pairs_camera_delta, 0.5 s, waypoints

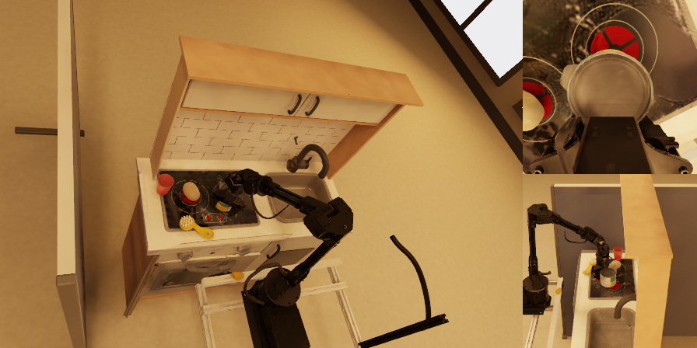R -106 93 1058, -40 53 75, 89 43 16, 44. Camera 912, 40 -54 -75

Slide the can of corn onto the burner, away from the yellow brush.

position x=+7 y=-15 z=+14 rotation rx=+0.0 ry=-0.5 rz=+0.3 grip=-3
